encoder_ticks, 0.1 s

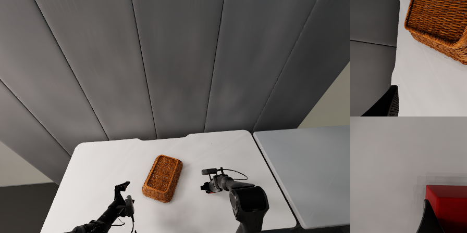R joints 2 102 -38 -5 17 3, 297 -285 46, 26 0 -97, 5 -100 1, 41. L joints -38 73 -9 -22 -37 85, 259 154 161, 79 -38 -49, -56 -11 -82, 99. Camera -62 -65 1009, 70 -4 -71, -6 -100 -1
2066,3207,1621,1997,2246,2079,41,1611,2882,1945,1795,1623,3014,99

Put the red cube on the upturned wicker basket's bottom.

2111,3084,1551,1987,2435,2078,0,1636,2859,1956,1784,1632,3022,100
